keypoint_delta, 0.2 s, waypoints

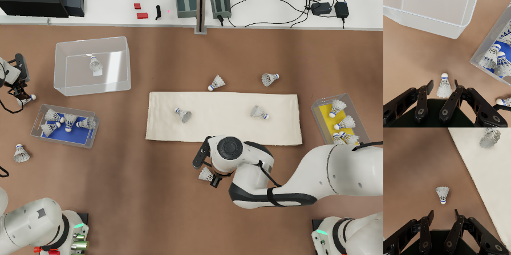R 95 1118 205, -2 100 0, 47 1 88, 62. L -762 1164 587, -1 100 0, 39 1 -92, 62. Camera 1241, -1 94 33, 100 1 0

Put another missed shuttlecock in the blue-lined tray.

R480543500505501500509499497 L498498503501499499501500499
